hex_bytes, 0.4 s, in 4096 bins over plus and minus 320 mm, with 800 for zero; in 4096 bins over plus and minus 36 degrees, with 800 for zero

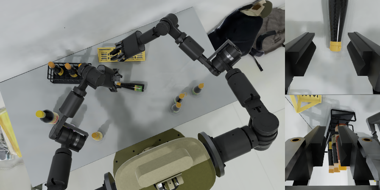R -139 1326 443, -67 73 -10, 18 2 -98, 15. L -117 1412 330, 35 94 7, -8 11 -99, 42. Camera 1503, 0 98 18, 100 0 0

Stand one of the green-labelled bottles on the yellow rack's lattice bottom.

800800800800800800C8D85F82B85A7E37E08AF705
